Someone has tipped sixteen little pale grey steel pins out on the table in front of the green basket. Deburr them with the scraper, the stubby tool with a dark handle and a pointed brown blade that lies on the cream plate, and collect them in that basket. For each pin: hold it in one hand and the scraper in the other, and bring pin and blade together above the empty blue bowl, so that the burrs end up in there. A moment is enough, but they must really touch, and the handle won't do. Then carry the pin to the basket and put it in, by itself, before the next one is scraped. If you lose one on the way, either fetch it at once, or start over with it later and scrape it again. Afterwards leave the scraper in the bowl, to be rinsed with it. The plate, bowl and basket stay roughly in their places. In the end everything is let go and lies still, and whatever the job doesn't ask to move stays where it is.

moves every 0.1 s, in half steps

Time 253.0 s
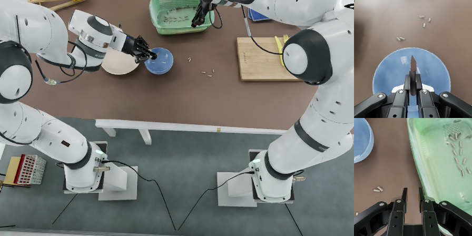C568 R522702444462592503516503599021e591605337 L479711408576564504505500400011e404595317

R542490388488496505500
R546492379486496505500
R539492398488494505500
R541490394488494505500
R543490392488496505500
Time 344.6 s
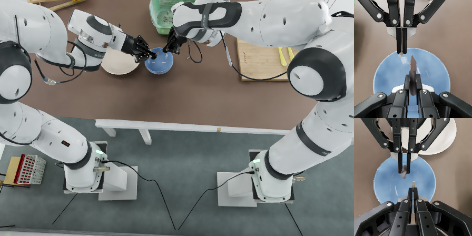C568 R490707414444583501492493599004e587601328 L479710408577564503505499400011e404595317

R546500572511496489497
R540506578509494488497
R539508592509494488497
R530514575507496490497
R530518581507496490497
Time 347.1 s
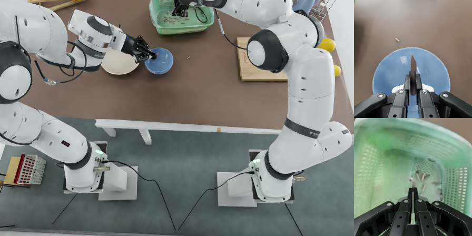C568 R498717474457589515474472592004e579631361 L479711408576564504505500400011e404595317

R495552528513496485497
R497548526513496487497
R501546524513496487497
R505538520511498487497
R507536518511498487497
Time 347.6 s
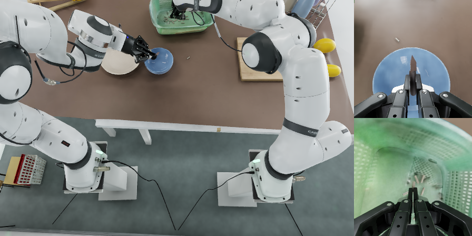C568 R496722476458589517472469591004e576635363 L479711408576564504505500400011e404595317

R505534518511498485497
R505534518513496485497
R503536518513496485497
R503536518513496485497
R505532518511496487517
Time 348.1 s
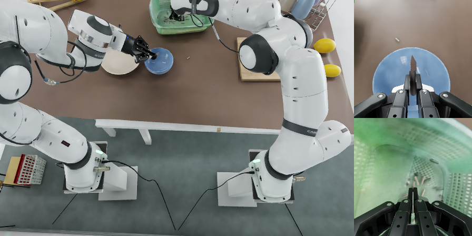C568 R495725477460590519469467589004e575636363 L479711408576564504505500400011e404595317

R507528516509498490517
R509524516509498490517
R511520513509500490506
R511520513509500490500
R511520511507500490500
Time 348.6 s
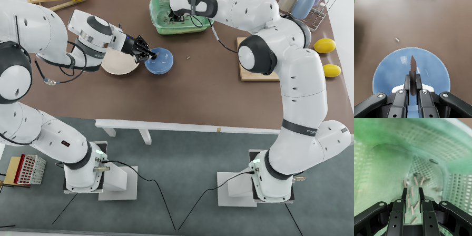C568 R495725477461590520469467589021e574637363 L479711408576564504505500400011e404595317

R511520511507500490500
R513520511507500490500
R513520511507500490500
R510520509507500490500
R510520509507500490500
R510520509507500490500
R510520509507500490500
R510520509507500490500
R508518508506500492500
R504514506
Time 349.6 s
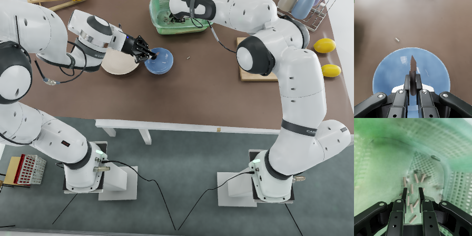C568 R496727478464591522466465587021e573638363 L479711408576564504505500400011e404595317

R502506504
R504500504
R504500502
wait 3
R516468493494498498500
R527436485490492497500
R545398472484486495500
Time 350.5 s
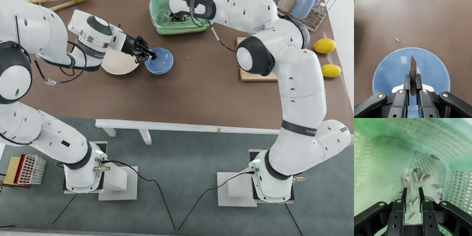C568 R497725478465591521465467587021e574637362 L479711408576564504505500400011e404595317

R556368461482482495500
R563362435482480497500
R563372409480478497500
R552416387482478497500
R542454374482478499500
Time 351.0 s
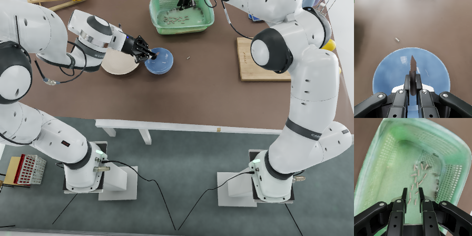C568 R506704472467594510457475587021e580626358 L479711408576564504505500400011e404595317

R535482368484480499500
R531496364482480501500
R531496362482482503500
R533492362482482503500
R533490362482482503500
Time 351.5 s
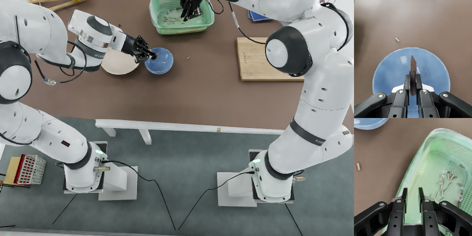C568 R511703452469595499448484584021e585614349 L479711408576564504505500400011e404595317

R533490362484482505500
R533490364484484505500
R532510372486484503500
R528524384490486501500
R523532401492486498500
